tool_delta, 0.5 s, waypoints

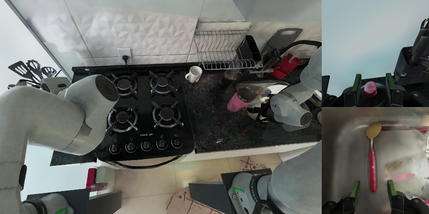R 681 840 457, -6 81 58, 100 1 10, 46. L -392 453 177, -83 55 -4, -2 4 100, 40. Camera 901, 4 88 48, 100 -5 0

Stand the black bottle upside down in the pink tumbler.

R512460381509515517540 L569533453442477563546
